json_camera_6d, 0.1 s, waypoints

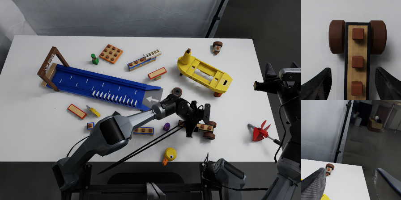R 386 -96 537, 15 -79 60, 97 0 -23, 59. L 216 110 821, 55 44 71, -23 90 -38, 53. Camera 851, 2 -38 -92
{"right": {"position": [0.386, -0.096, 0.537], "rotation": [-0.183, -0.614, -0.768, 0.972, 0.002, -0.234], "gripper": 0.059}, "left": {"position": [0.216, 0.110, 0.821], "rotation": [0.803, -0.045, -0.594, -0.228, 0.898, -0.375], "gripper": 0.053}}

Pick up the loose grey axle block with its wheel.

{"right": {"position": [0.399, -0.113, 0.555], "rotation": [-0.181, -0.614, -0.769, 0.971, 0.011, -0.237], "gripper": 0.053}, "left": {"position": [0.204, 0.100, 0.804], "rotation": [0.801, -0.035, -0.598, -0.239, 0.897, -0.372], "gripper": 0.053}}
